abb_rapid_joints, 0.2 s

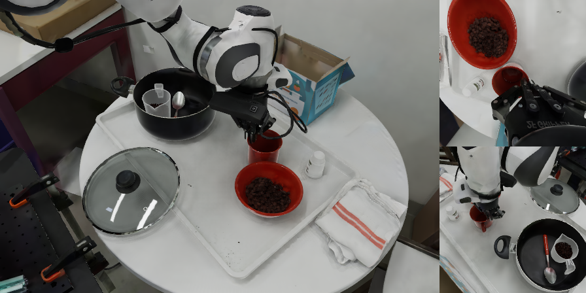R joints -9 47 4 -96 -13 145 -15, 676 -76 77, 2 -7 -100, -33 94 -7, 4. Camera 197 -524 711, 44 54 -72, 78 -62 2
MoveAbsJ [-9.4,46.5,3.6,-96.4,-13.3,144.9,-15.4], vmax, fine, tool0;
g_MoveTo 4.4;

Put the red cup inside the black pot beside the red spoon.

MoveAbsJ [-10.0,40.3,4.5,-98.4,-12.4,140.6,-16.2], vmax, fine, tool0;
g_MoveTo 0.0;
